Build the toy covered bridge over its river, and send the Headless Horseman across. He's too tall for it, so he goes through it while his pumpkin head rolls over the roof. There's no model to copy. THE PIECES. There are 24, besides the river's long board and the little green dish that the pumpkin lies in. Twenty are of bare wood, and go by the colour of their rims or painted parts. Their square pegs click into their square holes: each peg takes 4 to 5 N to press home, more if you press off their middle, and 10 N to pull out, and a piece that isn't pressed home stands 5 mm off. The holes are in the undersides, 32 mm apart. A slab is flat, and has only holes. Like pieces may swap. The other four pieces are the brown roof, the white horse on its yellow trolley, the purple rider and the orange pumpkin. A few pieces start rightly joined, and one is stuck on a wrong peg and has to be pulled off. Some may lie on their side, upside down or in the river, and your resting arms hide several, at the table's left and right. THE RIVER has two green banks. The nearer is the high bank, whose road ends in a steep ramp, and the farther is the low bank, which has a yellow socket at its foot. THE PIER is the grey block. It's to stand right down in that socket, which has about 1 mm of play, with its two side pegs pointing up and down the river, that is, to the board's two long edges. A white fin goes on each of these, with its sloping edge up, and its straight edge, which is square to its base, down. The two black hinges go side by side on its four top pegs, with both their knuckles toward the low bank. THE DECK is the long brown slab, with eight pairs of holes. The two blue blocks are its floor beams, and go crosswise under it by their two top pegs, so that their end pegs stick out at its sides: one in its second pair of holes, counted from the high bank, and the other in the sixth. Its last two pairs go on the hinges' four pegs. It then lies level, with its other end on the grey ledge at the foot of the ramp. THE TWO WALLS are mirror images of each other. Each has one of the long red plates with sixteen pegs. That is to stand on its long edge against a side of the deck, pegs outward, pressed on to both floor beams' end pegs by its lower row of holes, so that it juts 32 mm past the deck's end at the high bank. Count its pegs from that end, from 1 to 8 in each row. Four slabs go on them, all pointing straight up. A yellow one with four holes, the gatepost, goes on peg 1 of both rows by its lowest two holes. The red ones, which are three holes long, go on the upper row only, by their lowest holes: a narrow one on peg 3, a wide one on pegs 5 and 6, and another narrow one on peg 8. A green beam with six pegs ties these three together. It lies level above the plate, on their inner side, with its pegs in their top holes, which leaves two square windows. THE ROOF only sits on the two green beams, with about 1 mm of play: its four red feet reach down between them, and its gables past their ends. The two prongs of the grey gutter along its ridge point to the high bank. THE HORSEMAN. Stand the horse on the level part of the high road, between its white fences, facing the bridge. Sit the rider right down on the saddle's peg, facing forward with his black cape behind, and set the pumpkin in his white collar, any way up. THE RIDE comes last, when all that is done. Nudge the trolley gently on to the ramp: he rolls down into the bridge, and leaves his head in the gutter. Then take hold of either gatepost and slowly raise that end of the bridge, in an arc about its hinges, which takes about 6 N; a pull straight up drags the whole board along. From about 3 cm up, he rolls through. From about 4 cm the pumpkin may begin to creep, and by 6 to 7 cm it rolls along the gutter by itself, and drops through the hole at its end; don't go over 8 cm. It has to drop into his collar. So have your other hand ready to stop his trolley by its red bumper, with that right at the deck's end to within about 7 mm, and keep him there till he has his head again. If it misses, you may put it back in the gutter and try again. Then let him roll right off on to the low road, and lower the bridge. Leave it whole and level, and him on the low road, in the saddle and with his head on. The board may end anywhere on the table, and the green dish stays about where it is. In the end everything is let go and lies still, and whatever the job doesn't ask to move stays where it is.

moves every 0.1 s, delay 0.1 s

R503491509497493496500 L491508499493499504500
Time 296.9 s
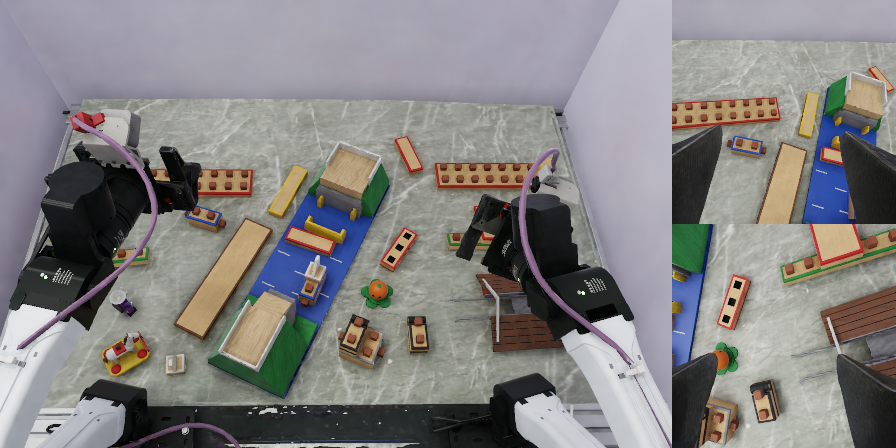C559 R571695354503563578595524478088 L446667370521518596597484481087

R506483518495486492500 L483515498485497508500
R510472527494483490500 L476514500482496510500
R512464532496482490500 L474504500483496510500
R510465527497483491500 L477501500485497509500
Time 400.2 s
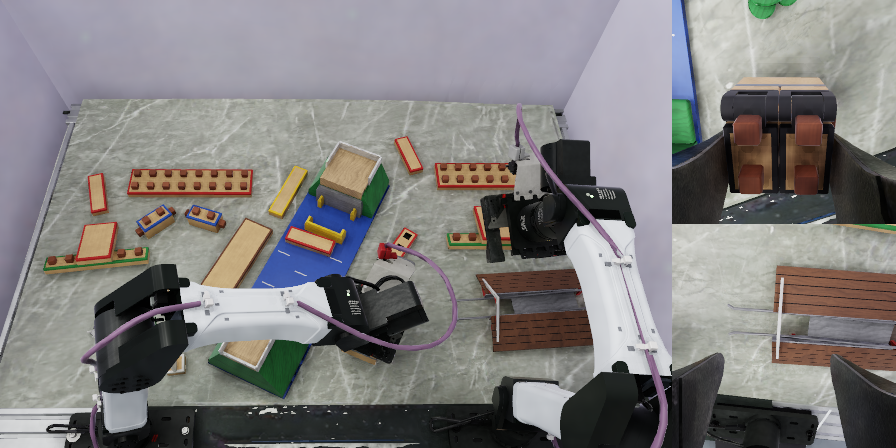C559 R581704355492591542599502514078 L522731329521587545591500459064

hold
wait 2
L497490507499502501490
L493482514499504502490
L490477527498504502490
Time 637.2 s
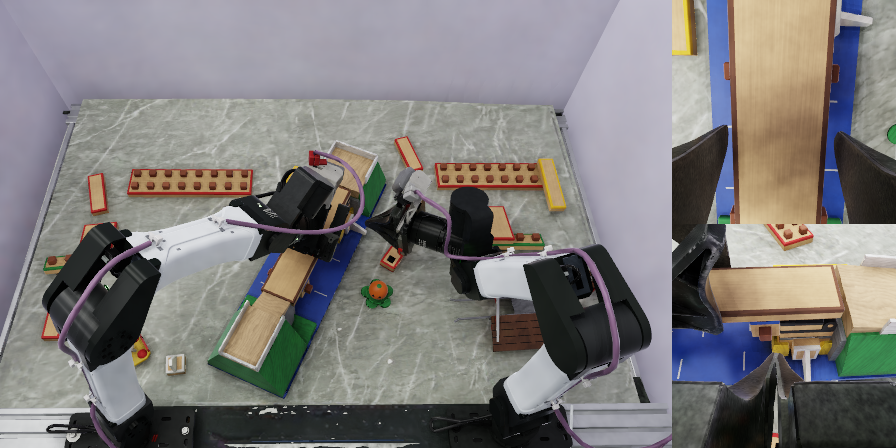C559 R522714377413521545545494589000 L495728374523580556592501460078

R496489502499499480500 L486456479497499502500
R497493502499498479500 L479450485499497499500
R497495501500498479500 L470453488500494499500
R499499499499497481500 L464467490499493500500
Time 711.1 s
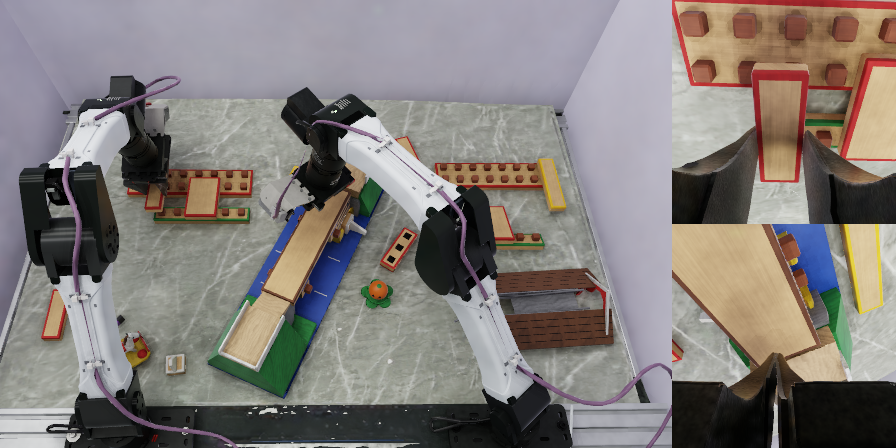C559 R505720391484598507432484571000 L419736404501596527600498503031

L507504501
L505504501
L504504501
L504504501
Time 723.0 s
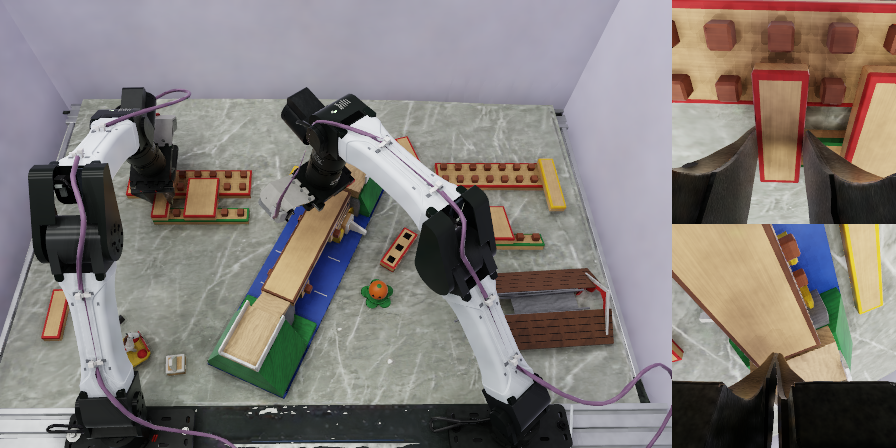C559 R505721391484598507432484571000 L420742404500597526600500502031

L504544480488500499490
L504544480488500499490
L504544480488500499490
L504544480489500499490
L504544480489501499490
L504545480489501499490
L504545480489500499490
L504546481489500499490
L504546481489500499490
L504546481489500499490
L504546481489500499490
L504546481489500499490
L504546481489501499490
L504547481489501499490
L504547481489500499490
L504547481489500499490
L500500500500500500490
hold
L500501499
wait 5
R507496500501509502500 L500501499500500500515
R513493499501517504500 L500501499500500500515
R522489495501524505500 L500501499500500500515
R528478495503529507500 L502501499
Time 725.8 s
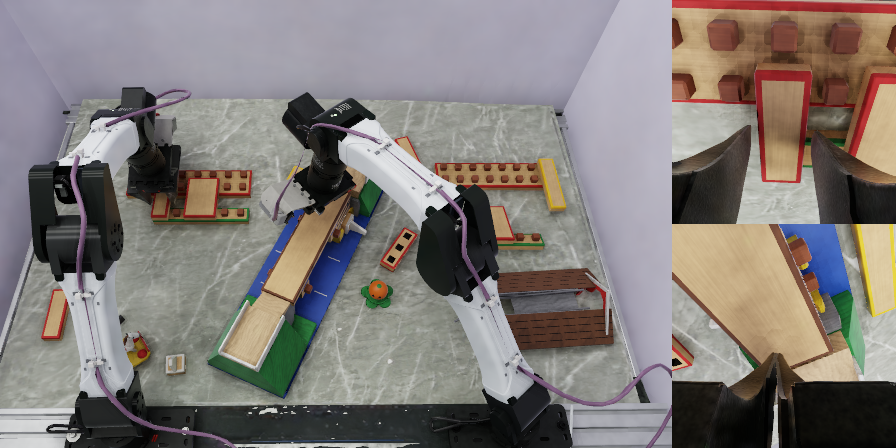C559 R507724388485599504438487578000 L420742404498597525600501503045

R533471497505531508500 L502501499
R535470498506532508500 L503501499
R534475497505531507500 L503490493497500499500
R534480496504531506500 L503480487495500498500
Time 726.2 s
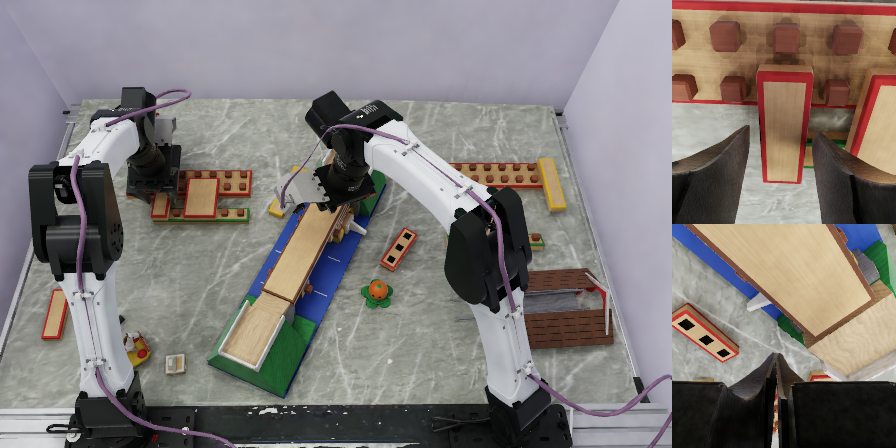C559 R517717385482598511462483591000 L420742404498597526600501503046

R533482496503531506500 L507466487496501498500
R534482495503531506500 L510453492499501499500
R532482497504529506500 L524458497502504499500
R529483497504526506500 L539467500503507499500
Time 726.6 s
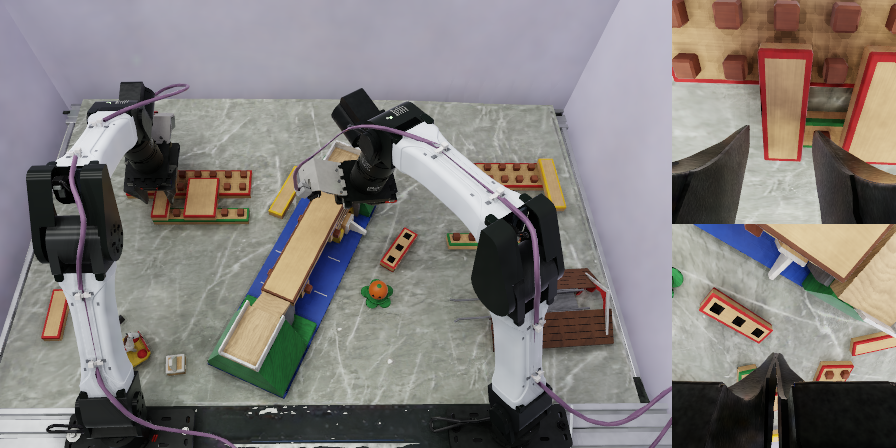C559 R527713382482597515489483598000 L420735402499597523600501502046

R525485498504523506500 L549479500503509498500
R524487498504522506500 L553488498501510498500
R524487498504522505500 L551490498500509498500
R524487498504521505500 L548491498500508498500
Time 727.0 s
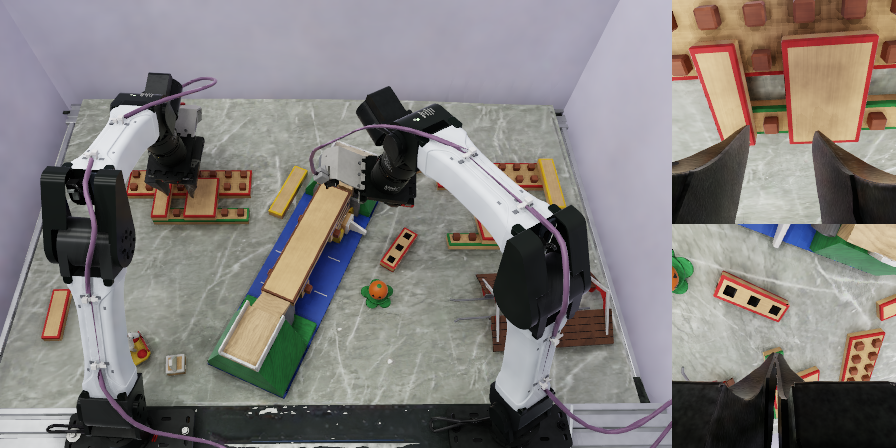C559 R534710380482596519509482598000 L435733402502597524600501490046

R524486498504521505500 L549492499500508498500
R524487498504521505500 L550497498499508498500
R524487498504521505500 L550501496497508498500
R524487498504521505500 L550506495496508499500
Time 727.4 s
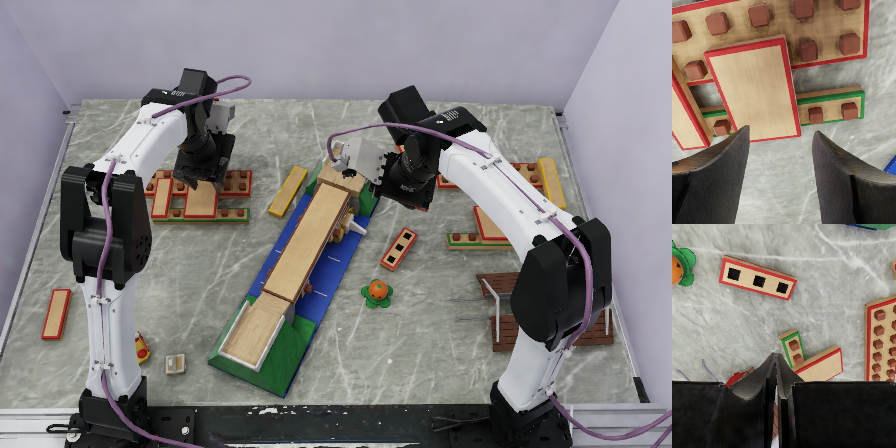C559 R541707378482596523527482595000 L450729404505596527598500480046

R525487497504521505500 L549509494495509499500
R525488498504521505500 L548509492495509499500
R524489498504520505500 L547508494496508499500
R522490499504519505500 L543506495496507499500
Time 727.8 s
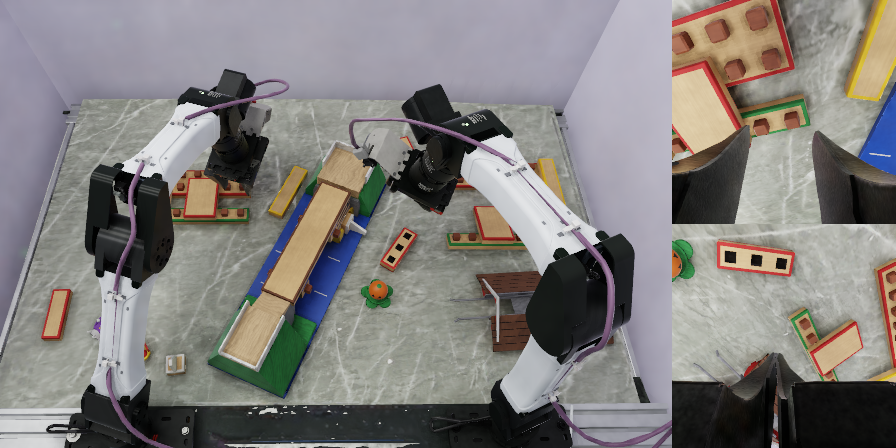C559 R548704376483595527545483588000 L464731404508596526595500470046

R519491499503517504500 L538506496497506499500
R516492500503514504500 L532506496496505499500
R512493501503511503500 L523507494496503499500
R512495501503509502500 L519509495496502499500
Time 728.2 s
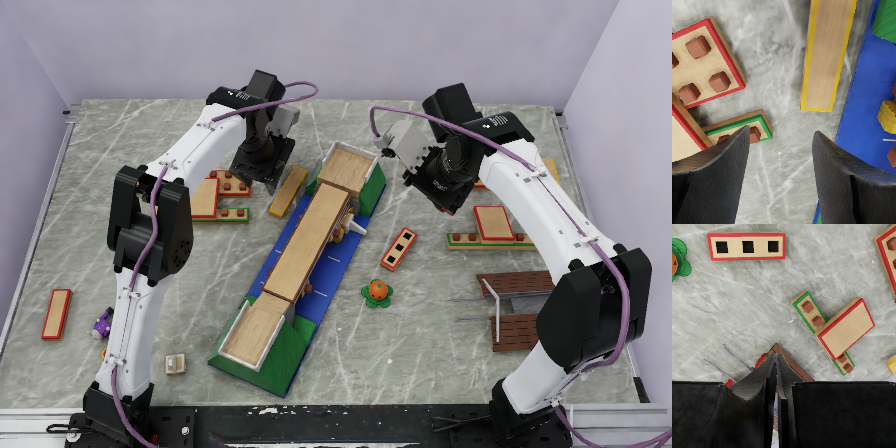C559 R552702375483594530556484581000 L474731406510596526593500463046

R511495501503508502500 L515512494496502500500
R511495501503507501500 L515512495496502500500
R510495501503507501500 L515512495497502499500
R510495501503506501500 L515512495497502499500
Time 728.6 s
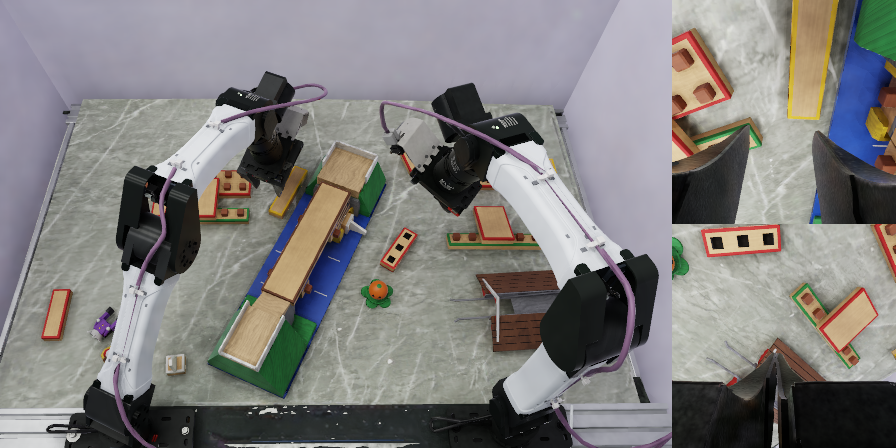C559 R554701375483593532560484578000 L476733406510596525592500462046

R510496501503506501500 L514511496497502499500
R511496501503506501500 L515512497498502499500
R509496501503506501500 L514512498
R507496502503505501500 L512508497
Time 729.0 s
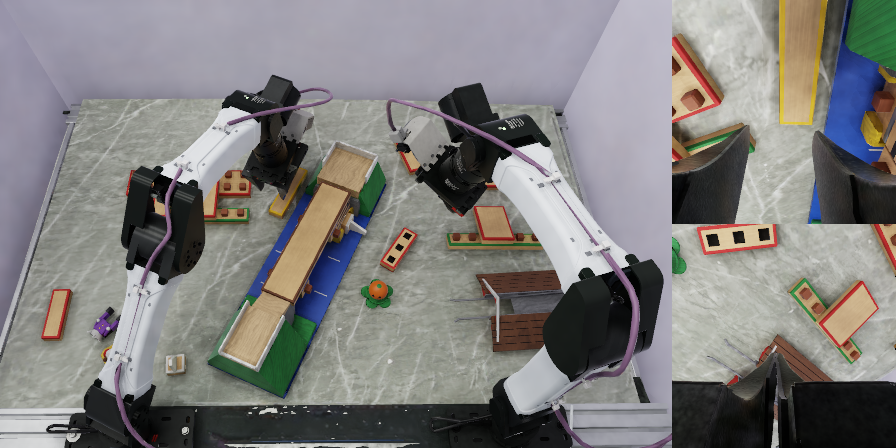C559 R556701374484593533563484576000 L478734405510596524592500460046

R505497502503504500500 L510506498
R504498502503503500500 L509506499
R504498502503503500500 L508506499
R504498503503503500500 L508506498
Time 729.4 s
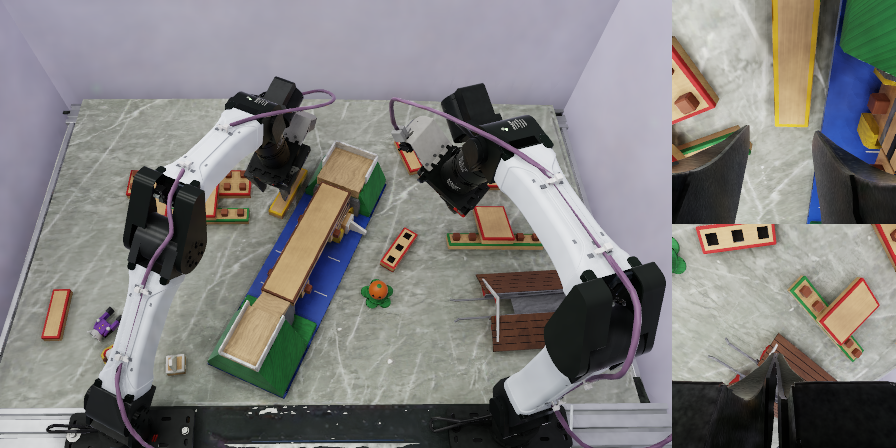C559 R557701374484593533564485576000 L479735405510596524592500460046

R504496504503502500500 L508505498
R503497505 L506502499
R502499504 L504500500
R500500502
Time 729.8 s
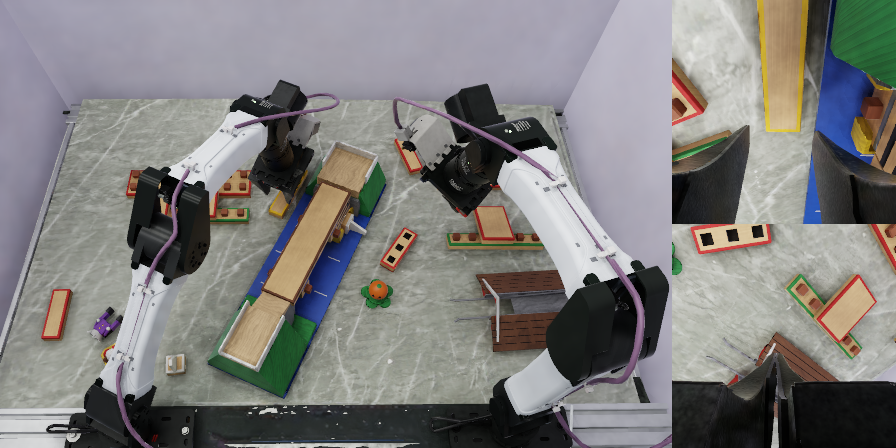C559 R558700374485592535565483574000 L481736405512597523591499459046

hold
hold
hold
hold
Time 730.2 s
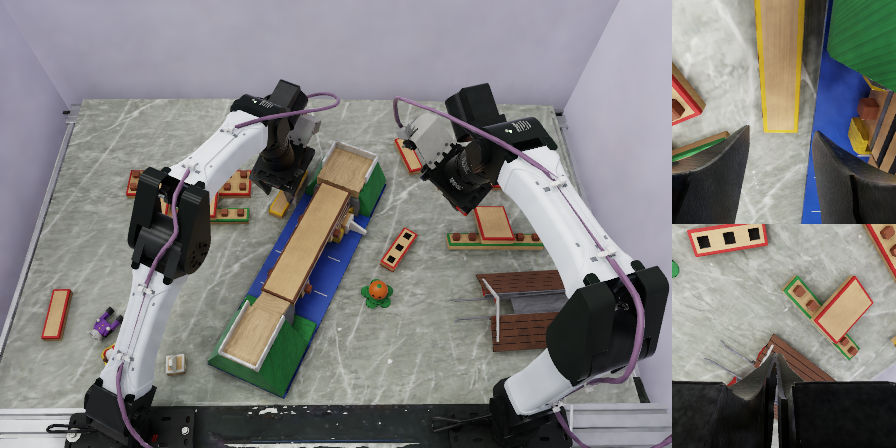C559 R558700375485592536565482574000 L481736405512597523591499459046

L499504501
L499508501
L498513502
L496517502499499500500
L495518500
L494520498497499501500
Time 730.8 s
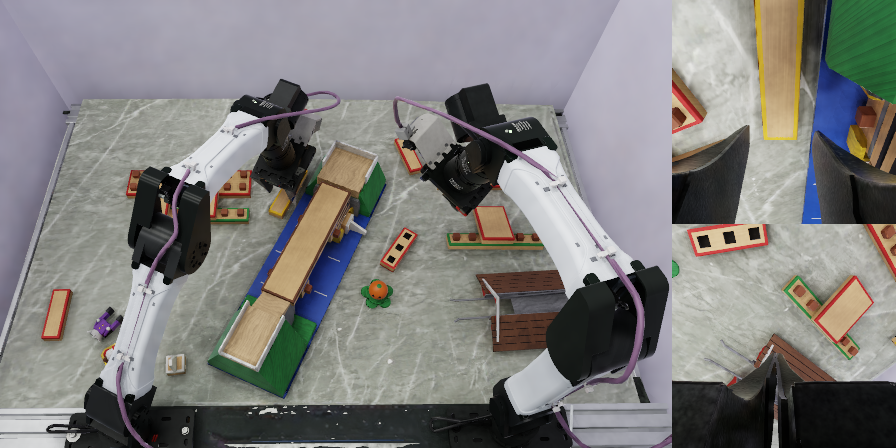C559 R558700375485592536565482574000 L482737407513596525591498459046

L494520498497499502500
L494519497497499502500
L494519498498499501500
L493519498
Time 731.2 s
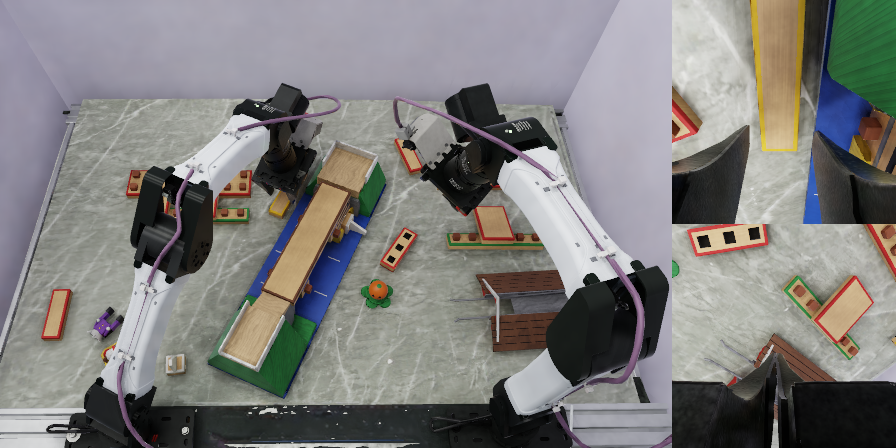C559 R558700375485592536565482574000 L482740407513596525591498459046

L493519498
L494515498
L495512499
L494511497498499502500
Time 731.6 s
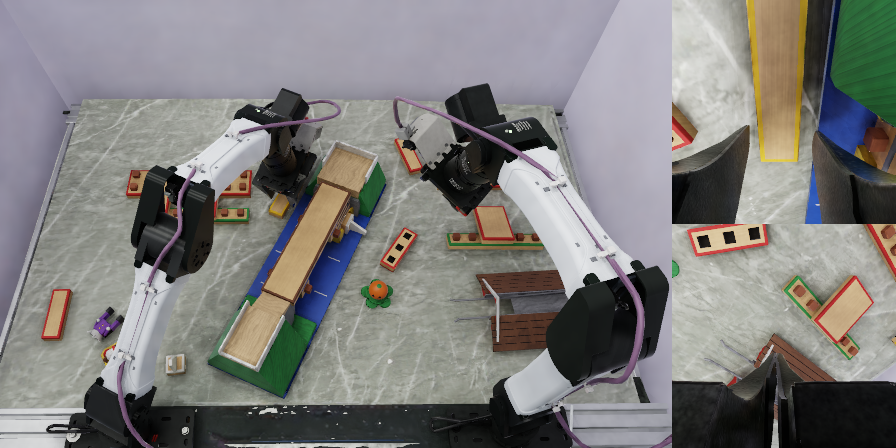C559 R558700375485592536565482574000 L482743407513596525591498459046

L493510496497499502500
L493510496497499502500
L493509497497499502500
L494507496498499501500
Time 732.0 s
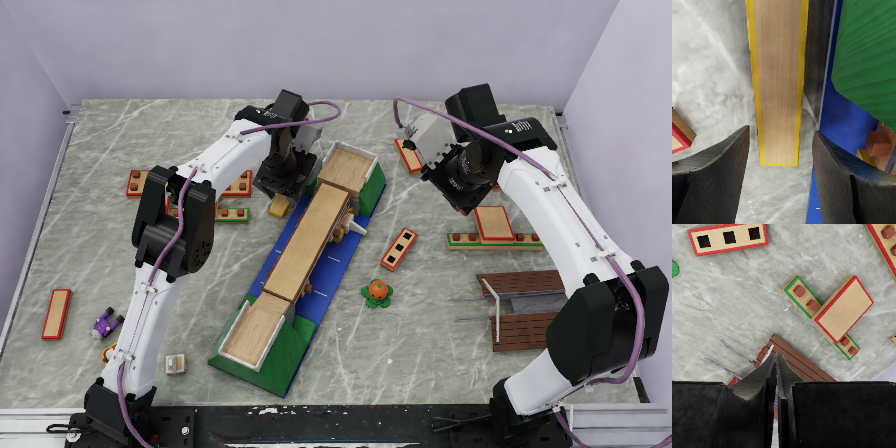C559 R558700375485592536565482574000 L482744407513596525591498460046

L495505496
L496503497
L498498501
L499497501
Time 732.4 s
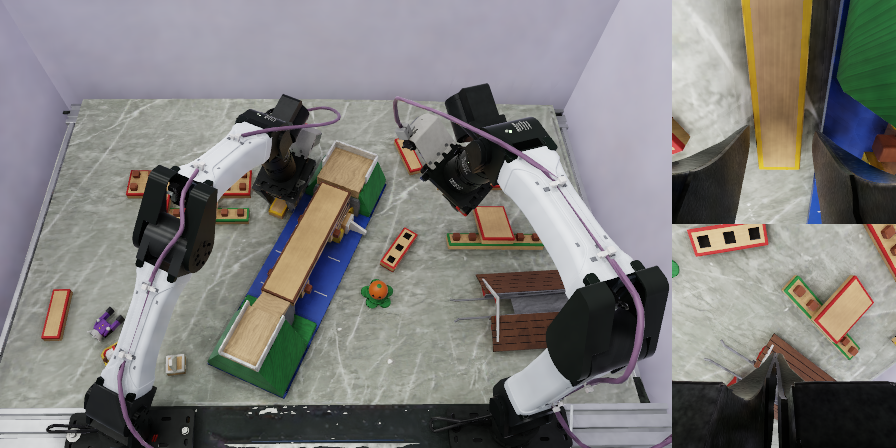C559 R558700375485592536565482574000 L482746406512597523591498460046

L499497501
L499497501500500500460
L499497501500500500460
L499497501500500500467
L499497501500500500469
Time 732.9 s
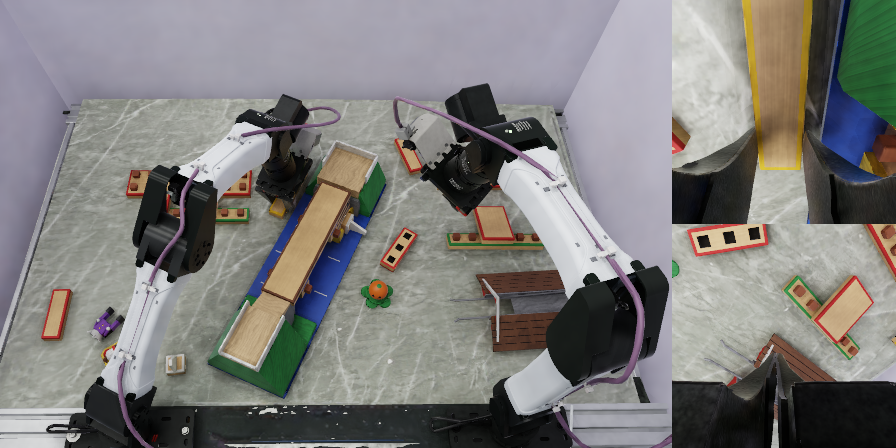C559 R558700375485592536565482574000 L481746406512597523591498460032

L499497501500500500469
L499497501500500500469
L499497501
L499497501
L500497502
